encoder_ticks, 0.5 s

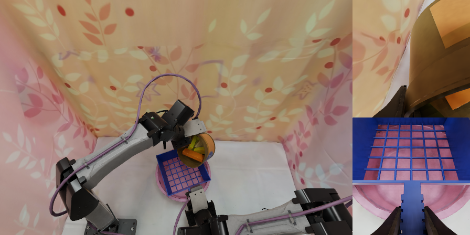R joints 97 88 45 -30 54 68, 100 -15 124, 78 26 -57, 34 -94 3, 20. L joints -47 95 92 -55 -6 28, 301 16 255, 44 -32 -84, -88 -34 -33, 6. Camera -83 23 859, 62 4 -79, 2 -100 -3
3151,3049,2560,1701,2660,2818,20,1516,3126,3092,1428,1980,2369,6

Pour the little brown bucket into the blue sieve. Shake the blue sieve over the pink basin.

3151,3046,2558,1700,2660,2820,0,1523,2952,2719,1961,2008,2357,0
